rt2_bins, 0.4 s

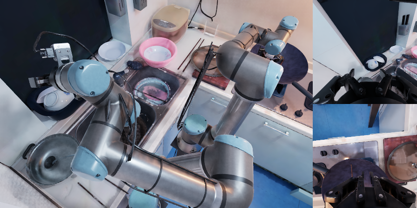R -148 -824 415, -1 -17 -99, 100 -5 0, 22. L 393 127 813, 81 -6 -59, -33 -87 -36, 88. Camera -127 299 1315, 32 -46 -83, -82 -57 0

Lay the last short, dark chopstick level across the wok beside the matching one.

0 166 164 162 128 128 128 192 128 128 128 128 128 128 0
